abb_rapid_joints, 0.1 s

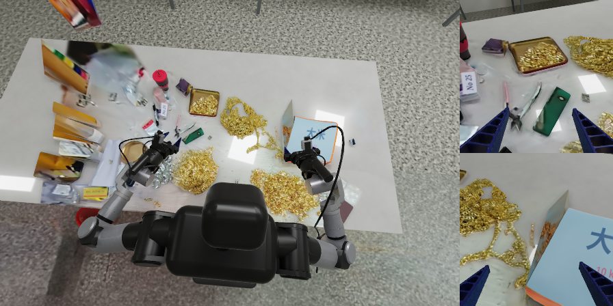R joints 2 -49 -13 -128 -51 59 -85, 438 -317 207, 79 22 -57, 27 -96 0, 103. L joints 9 62 -4 -116 52 17 86, 454 304 177, 86 -33 -39, -36 -93 -1, 71. Camera 58 -12 1209, 30 2 -95, 8 -100 1
T_ROB_R: MoveAbsJ [1.7,-49.0,-12.8,-127.6,-50.7,59.3,-84.5], vmax, fine, tool0;
T_ROB_R: g_MoveTo 103.4;
T_ROB_L: MoveAbsJ [8.9,61.7,-3.9,-115.6,52.0,17.0,86.5], vmax, fine, tool0;
T_ROB_L: g_MoveTo 71.2;

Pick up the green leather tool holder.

T_ROB_L: MoveAbsJ [-3.2,69.9,-14.7,-110.0,60.5,20.8,90.2], vmax, fine, tool0;
T_ROB_L: g_MoveTo 70.0;
